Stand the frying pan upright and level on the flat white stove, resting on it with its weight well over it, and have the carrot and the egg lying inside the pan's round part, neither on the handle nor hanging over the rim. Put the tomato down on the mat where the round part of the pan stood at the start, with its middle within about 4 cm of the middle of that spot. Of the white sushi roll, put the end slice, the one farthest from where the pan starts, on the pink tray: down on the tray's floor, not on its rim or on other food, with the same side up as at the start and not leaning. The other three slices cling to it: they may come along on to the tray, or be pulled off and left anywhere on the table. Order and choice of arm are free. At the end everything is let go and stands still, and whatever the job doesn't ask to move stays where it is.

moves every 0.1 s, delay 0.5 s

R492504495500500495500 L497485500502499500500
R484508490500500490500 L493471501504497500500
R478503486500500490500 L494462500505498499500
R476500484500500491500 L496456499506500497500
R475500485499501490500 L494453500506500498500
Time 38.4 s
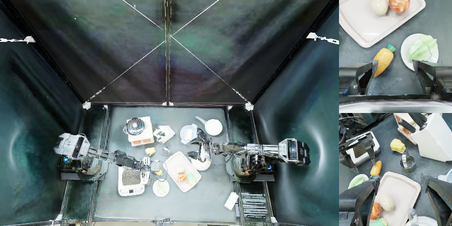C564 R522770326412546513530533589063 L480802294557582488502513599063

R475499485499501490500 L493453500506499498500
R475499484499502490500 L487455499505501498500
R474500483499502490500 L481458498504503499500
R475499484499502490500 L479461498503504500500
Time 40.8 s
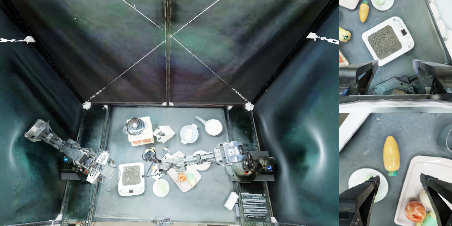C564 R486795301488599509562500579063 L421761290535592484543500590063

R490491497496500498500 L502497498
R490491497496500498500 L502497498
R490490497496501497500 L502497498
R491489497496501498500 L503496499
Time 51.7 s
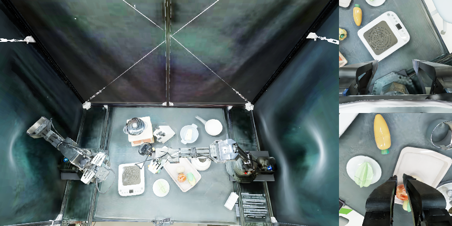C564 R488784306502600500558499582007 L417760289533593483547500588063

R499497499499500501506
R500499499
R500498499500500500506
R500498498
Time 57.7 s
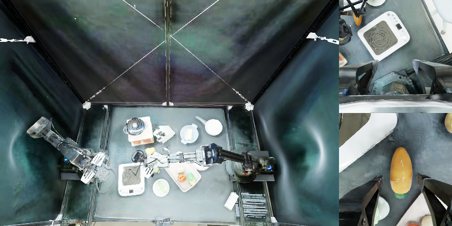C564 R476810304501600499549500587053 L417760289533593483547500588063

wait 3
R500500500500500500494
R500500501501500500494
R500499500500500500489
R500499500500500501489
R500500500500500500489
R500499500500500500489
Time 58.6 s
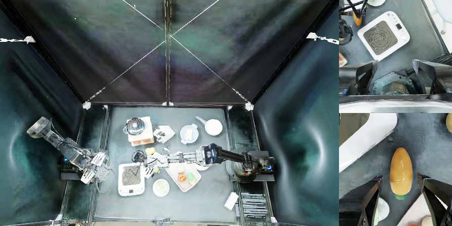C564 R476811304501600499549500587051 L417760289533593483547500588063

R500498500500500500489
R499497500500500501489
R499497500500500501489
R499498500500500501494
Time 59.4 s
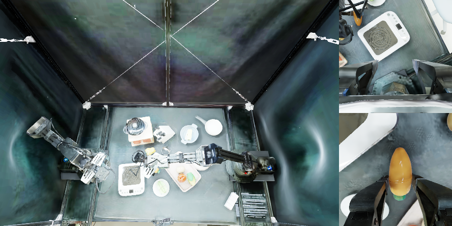C564 R476811304501600499549500587033 L417760289533593483547500588063

R498431501500500503500
R508423505500500504500
R519424508500501505500
R528440513500502505500
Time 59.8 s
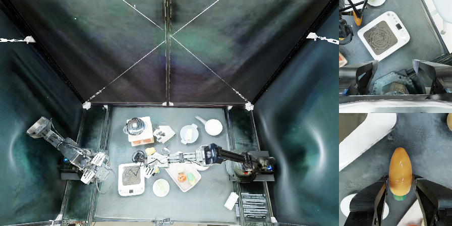C564 R478811304504600499549499587033 L417760289533593483547500588063

R534459515500502503500
R536472519
R524480515
R525485515
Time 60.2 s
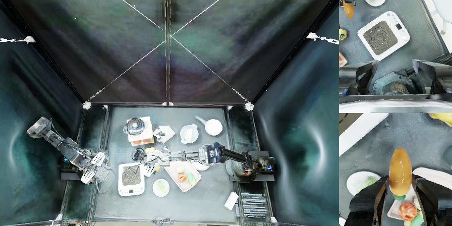C564 R481791304503600500548499588033 L417760289533593483547500588063

R531489516
R537489519
R526491516
R526495517
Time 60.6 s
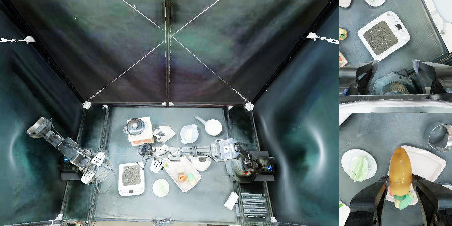C564 R492781308502600499549499587033 L417760289533593483547500588063

R531498518
R535497521500502502500
R525497517500503501500
R526499517
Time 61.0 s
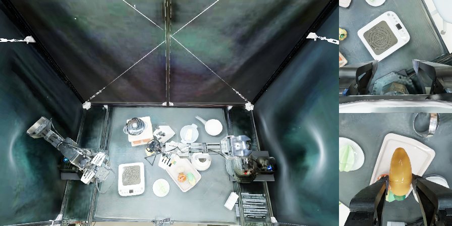C564 R502779313502600499549500587033 L417760289533593483547500588063

R530500519
R535500522
R524500519
R525501519
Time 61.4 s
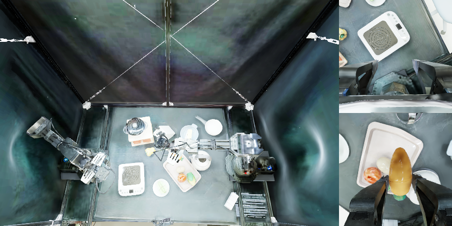C564 R513780318501600499550500587033 L417760289533593483547500588063

R529502521500502501500
R534503524
R524502520500503501500
R524502519
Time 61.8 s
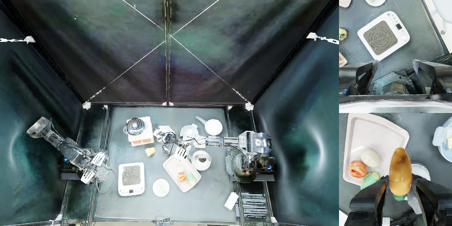C564 R523780324501600499550500587033 L417760289533593483547500588063

R528503521
R533504526
R524503520500503500500
R523504520500503499500
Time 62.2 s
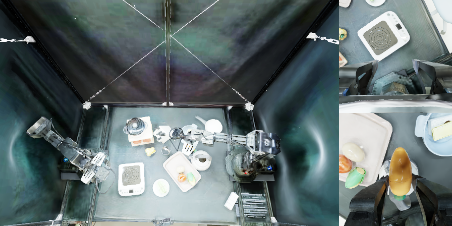C564 R533781330500600499551500586033 L417760289533593483547500588063

R526504522
R532505528
R524503521500503500500
R523504521
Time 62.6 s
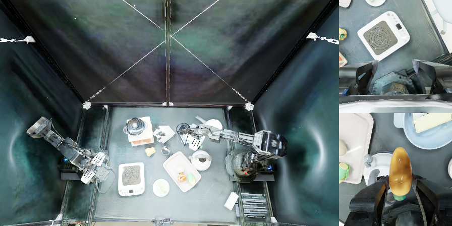C564 R542781337500600499551501586033 L417760289533593483547500588063

R525505524
R531506530
R522505522499503500500
R522506521499503500500
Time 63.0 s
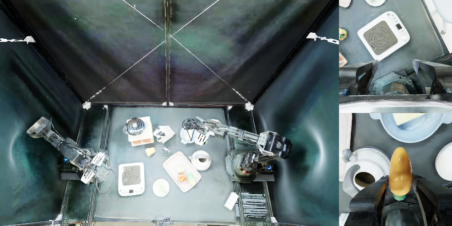C564 R551782345500600499552500585033 L417760289533593483547500588063

R523507523
R529508530500503499500
R521506522500504499500
R520510521499503499500
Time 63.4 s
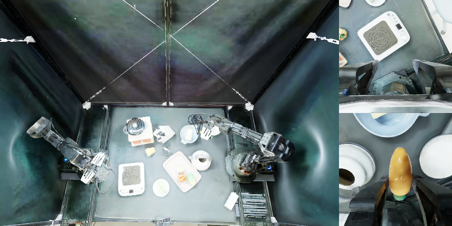C564 R560783353500600500552500585033 L417760289533593483547500588063

R520513522
R522514523498502499500
R519513521498503499500
R513510513
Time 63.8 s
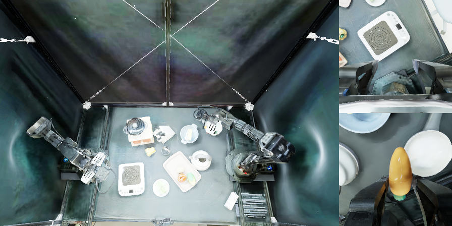C564 R567784361499600501553500585033 L417760289533593483547500588063

R508512509
R505513507
R504514506
R505514503
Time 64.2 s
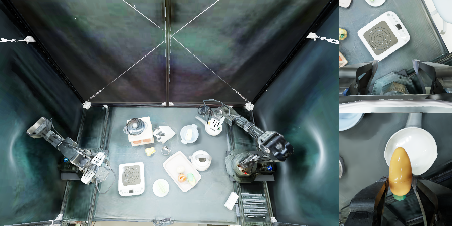C564 R574787368499600500553500585033 L417760289533593483547500588063

R505513503
R505513503
R505513503
R505512502
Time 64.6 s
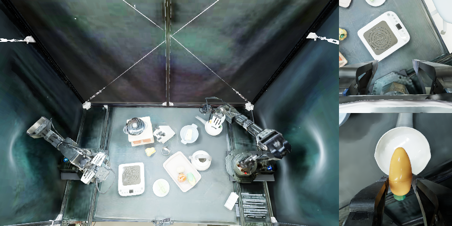C564 R575790371499600500553500585033 L417760289533593483547500588063

R504509501
R503507500
R503506499
R503505499
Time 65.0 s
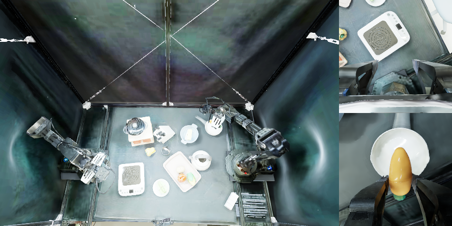C564 R576793372499600500553500585033 L417760289533593483547500588063

R503505499
R503505499
R503505500
R502504500
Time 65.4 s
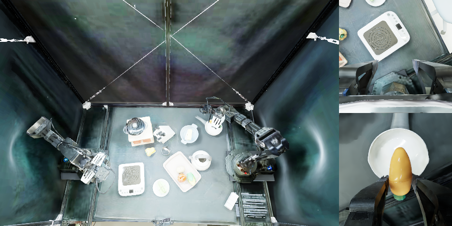C564 R576794372499600500553500585033 L417760289533593483547500588063

R503505499
R503505499
R502504500
R502504500
R502504500
R503504500
R502504500
R502503500
R501503500
R502503500
R502503500
R502503500
R502503500
R502503500
R501503500
R502503500
R502503500
R503506507
R505511514
R504517513
R501517511
R499517507
R500516503
R501514500
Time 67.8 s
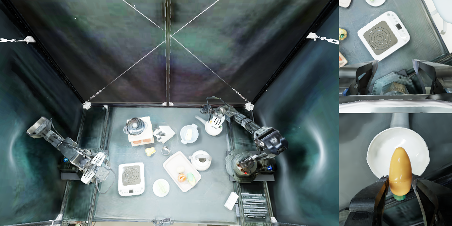C564 R578796373500600498553501585033 L417760289533593483547500588063

R502512499
R502511499
R502512498
R502512499
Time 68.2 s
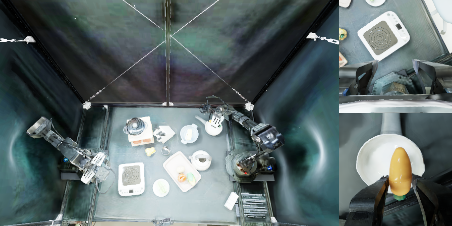C564 R577801376499600500554501584033 L417760289533593483547500588063

R502511499
R502508499
R501505499
R502504498
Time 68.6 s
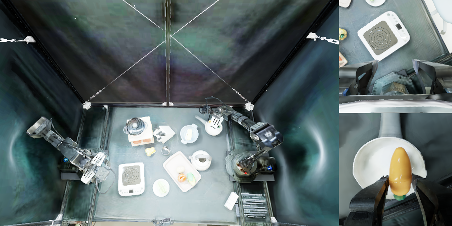C564 R577804376499600500554501584033 L417760289533593483547500588063

R502504498
R502504497
R502504497
R502503498
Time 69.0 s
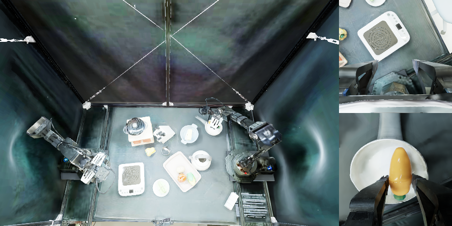C564 R577806377499600500554501584033 L417760289533593483547500588063

R502503498
R502503499
R502503498
R502503498
R502503498
R502503499
R502503498
R502502499
R502502499
R502502499
R501502499
R501502500
R501502499
R501502499
R502502499
R502502500
R502502499
R501502499
R502502499499501500514
R501502499499501500511
R502502499499500499506
R502502499
R502502499
hold
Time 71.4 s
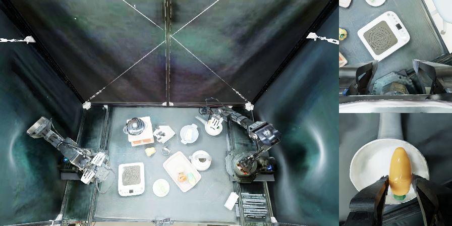C564 R577807376499600499554501584037 L417760289533593483547500588063

R500486499
R499470498
R481460492501502501500
R465458486502504501500
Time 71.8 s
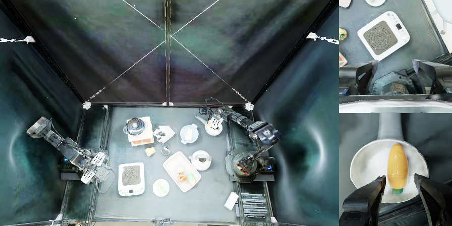C564 R577807376500600499554501584044 L417760289533593483547500588063

R458468480502503501500
R459475480
R463481482502502501500
R464483481502503501500
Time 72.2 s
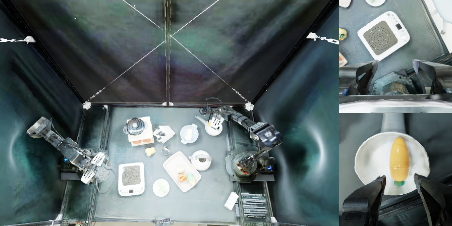C564 R577801374501600497555502583044 L417760289533593483547500588063

R464485479502503501500
R464486478502502502500
R464487477502502502500
R465488475
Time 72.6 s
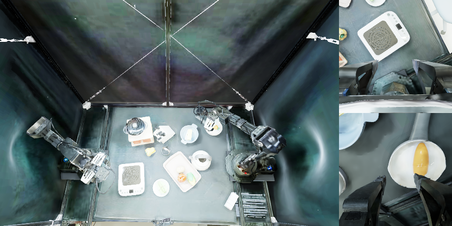C564 R564793366501600497558502581044 L417760289533593483547500588063

R466488475501502501500
R467490473501502501500
R468491472501503501500
R468491471
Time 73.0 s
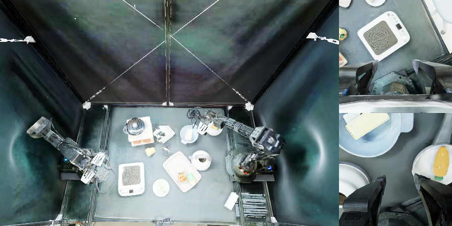C564 R553790357501600498562501579044 L417760289533593483547500588063

R470491469501502501500
R471491468501503501500
R472491467
R473492467501502501500
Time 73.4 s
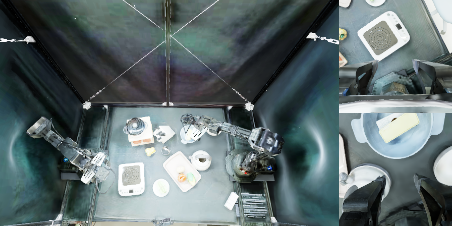C564 R543787347501600498565501576044 L417760289533593483547500588063

R474492466501503501500
R475492466
R476494464501502501500
R477496464501502501500
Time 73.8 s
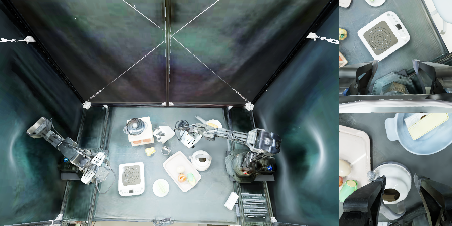C564 R534785335501600499568500574044 L417760289533593483547500588063

R478496463500502501500
R480501464501502501500
R483505467501502501500
R485506472501502502500
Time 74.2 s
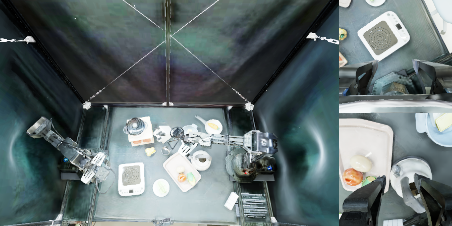C564 R526783322502600499570500571044 L417760289533593483547500588063

R486505478
R489502487
R491504493500501502500
R493506498
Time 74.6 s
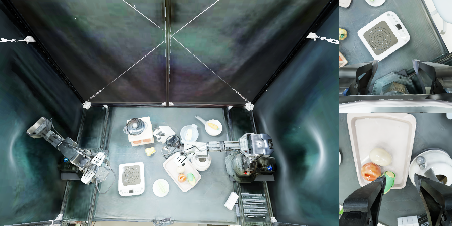C564 R521785310503600499573499569044 L417760289533593483547500588063

R494508498
R496509498
R498510499
R499509498
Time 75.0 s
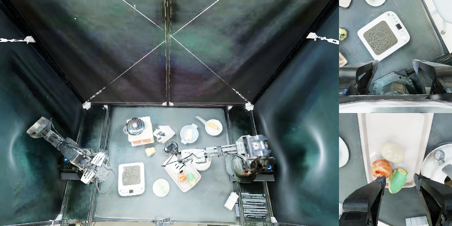C564 R519788304502600499573499568044 L417760289533593483547500588063

R500509498
R500508498
R500505498
R500503498
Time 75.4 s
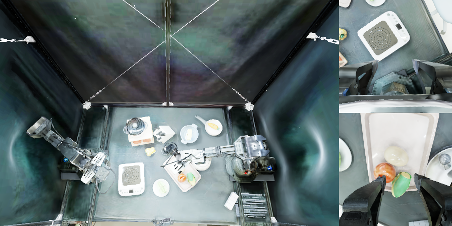C564 R517790304500600499574501567044 L417760289533593483547500588063

R500501498
R500501498
hold
hold
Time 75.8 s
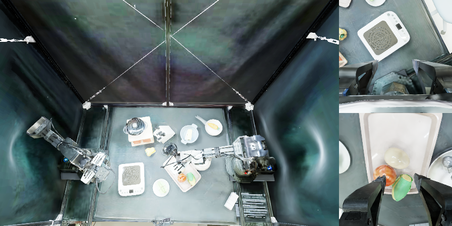C564 R517793304500600499574501567044 L417760289533593483547500588063

hold
R499507499501499500519
R498513500501496500519
R497520500500495500511
R497522501500494500500
R498519501500496500500
R499516501
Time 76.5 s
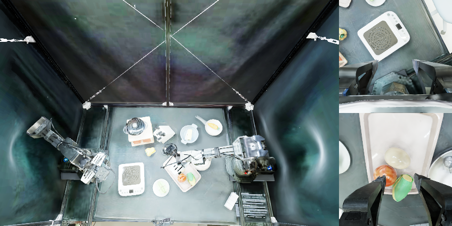C564 R517793303500600499574500567051 L417760289533593483547500588063

R500514501
R500513501
R500510501501499500500
R500508501
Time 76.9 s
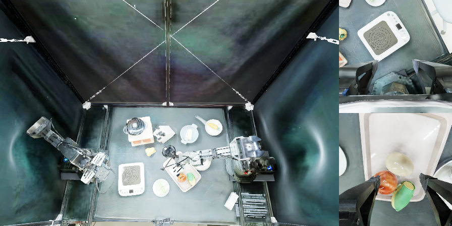C564 R516800303500600499570500571062 L417760289533593483547500588063

R501508501
R501508501
R500508501
R501507500
